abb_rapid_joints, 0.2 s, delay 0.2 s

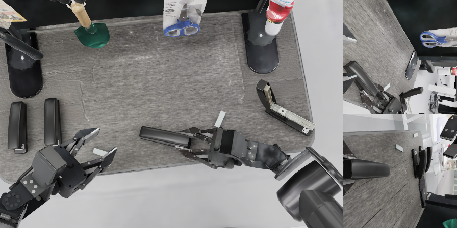R joints -10 -23 38 -61 -10 -17 40, 397 -59 19, 32 85 -42, 94 -35 0, 29. L joints 10 35 -18 -114 13 26 -29, 400 111 144, 51 -70 -50, -81 -58 0, 46. Camera 291 -15 942, 19 -2 -98, -13 -99 0
T_ROB_R: MoveAbsJ [-10.0,-23.2,37.8,-61.3,-9.7,-16.7,40.3], vmax, fine, tool0;
T_ROB_R: g_MoveTo 28.9;
T_ROB_L: MoveAbsJ [9.8,34.8,-17.7,-114.5,13.2,26.4,-29.4], vmax, fine, tool0;
T_ROB_L: g_MoveTo 46.0;

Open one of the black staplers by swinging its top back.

T_ROB_R: MoveAbsJ [-10.0,-23.1,37.9,-61.2,-9.6,-16.8,40.3], vmax, fine, tool0;
T_ROB_R: g_MoveTo 0.0;
T_ROB_L: MoveAbsJ [-6.9,35.6,-31.5,-109.9,7.2,35.6,-40.9], vmax, fine, tool0;
T_ROB_L: g_MoveTo 45.8;
